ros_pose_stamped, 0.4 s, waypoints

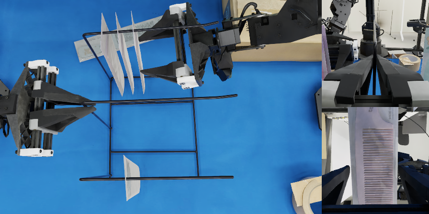R 71 35 192, -9 95 -31, -100 -10 0, 60. L -49 122 260, 4 -98 17, -100 -4 0, 2. Camera -150 5 680, 23 0 -97, 1 -100 0
right_pose: {position: {x: 0.0706, y: 0.0355, z: 0.1924}, orientation: {x: -0.601, y: 0.543, z: 0.435, w: 0.394}}
right_gripper: {position: 0.0605}
left_pose: {position: {x: -0.0488, y: 0.1217, z: 0.2603}, orientation: {x: 0.463, y: -0.447, z: 0.552, w: 0.530}}
left_gripper: {position: 0.0016}

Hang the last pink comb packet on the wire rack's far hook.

right_pose: {position: {x: 0.0707, y: 0.0365, z: 0.1941}, orientation: {x: -0.600, y: 0.542, z: 0.436, w: 0.395}}
right_gripper: {position: 0.0476}
left_pose: {position: {x: -0.0487, y: 0.1218, z: 0.2605}, orientation: {x: 0.463, y: -0.447, z: 0.552, w: 0.530}}
left_gripper: {position: 0.0000}
